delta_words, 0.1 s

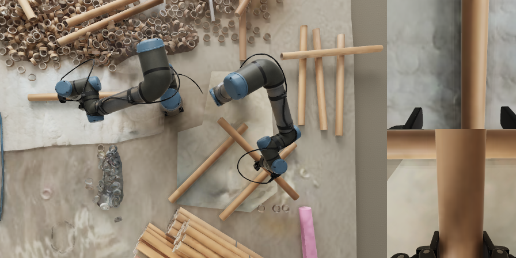R 508 1550 -139, -1 100 1, -71 0 -70, 46. L -517 1550 225, 0 100 1, -5 -1 100, 87. Camera 1663, 7 100 3, 100 -7 0

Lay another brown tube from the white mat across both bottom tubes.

R left 10 down 26 near 2 tipaway 0 close 40 L left 31 down 21 away 28 tipaway 0 open 1
